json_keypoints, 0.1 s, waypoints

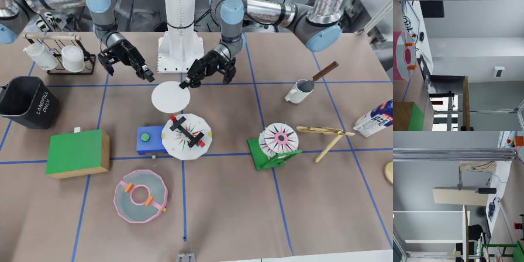R 386 -116 283, 78 63 0, 0 0 -100, 24. L 435 3 285, 70 -72 0, 0 -1 100, 5. Camera 852 -1 823, -41 6 -91, 6 100 4
{"right": {"points": [292.6, -191.8, 283.0, 385.8, -116.2, 304.7, 385.7, -116.2, 260.8]}, "left": {"points": [351.4, 89.0, 285.4, 434.8, 2.7, 297.2, 434.8, 2.8, 272.6]}}

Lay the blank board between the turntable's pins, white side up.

{"right": {"points": [281.4, -201.5, 283.0, 374.4, -125.7, 305.1, 374.5, -125.8, 260.9]}, "left": {"points": [350.2, 88.4, 285.6, 434.5, 2.9, 295.6, 434.4, 2.9, 275.3]}}
